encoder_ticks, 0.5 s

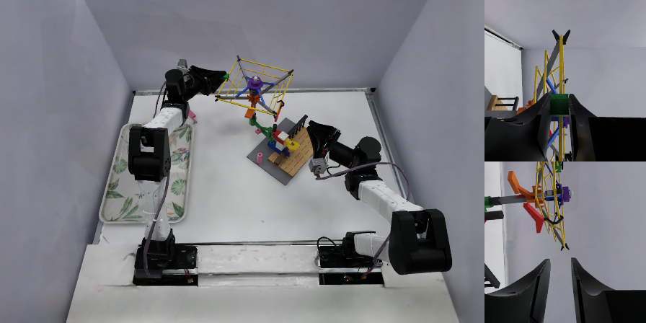R joints 3 69 27 46 -53 -84, 347 -169 265, 55 84 3, 4 -6 100, 24. L joints -5 126 95 31 37 -89, 592 124 263, 74 -67 0, -1 -1 100, 18. Camera -173 54 959, 50 0 -87, -1 -100 0
2083,2836,2354,2572,1441,1091,24,1989,3477,3125,2404,2468,1040,18

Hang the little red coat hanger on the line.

2082,2737,2278,2522,1517,1027,25,1939,3557,3258,2364,2423,1029,0
